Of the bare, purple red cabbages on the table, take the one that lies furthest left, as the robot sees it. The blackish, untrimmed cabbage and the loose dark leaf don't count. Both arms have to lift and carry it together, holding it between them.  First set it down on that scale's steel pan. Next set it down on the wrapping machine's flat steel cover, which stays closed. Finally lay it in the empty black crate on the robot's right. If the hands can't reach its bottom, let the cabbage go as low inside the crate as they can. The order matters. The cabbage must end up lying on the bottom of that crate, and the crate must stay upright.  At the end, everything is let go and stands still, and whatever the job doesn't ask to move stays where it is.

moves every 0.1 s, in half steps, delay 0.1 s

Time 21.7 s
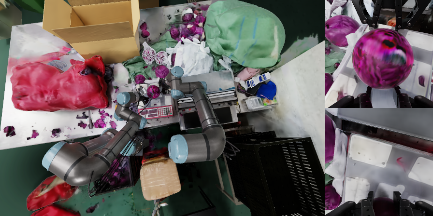C577 R492760349463593495538510408040 L468761337537587532548512413040

R506514501496500501500 L492514496496502501500
R507514502494500502500 L492512496
R507512502492498503500 L492510496493502498500
R508510504491498504500 L490508497493504498500
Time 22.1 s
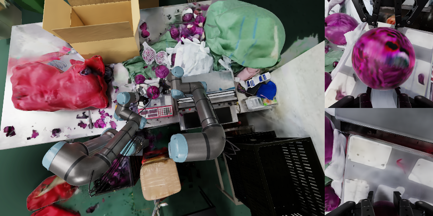C577 R493762349462592494538509408040 L467762337537588531547511413040

R507510502492498503500 L493508498493502498500
R507508502492498503500 L492508499494502499500
R507508502492498503500 L492508499
R507508502492498503500 L492506499496502498500
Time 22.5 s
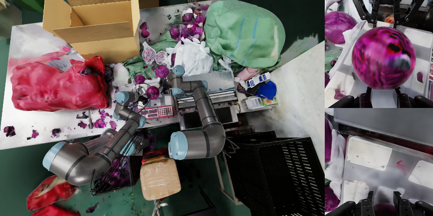C577 R494762349461592491539507408040 L466762336538588528547508412040

R508508504492498503500 L490506497
R508508504492498503500 L490506497496502498500
R507508502494498502500 L493506498
R506508501 L494506499
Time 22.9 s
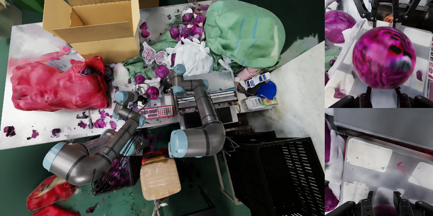C577 R494762350460591488539506408040 L466762336539588527546507411040

R504508499 L497506500
R503506500 L497506500
R503506500 L497506500
R503506500 L497506500
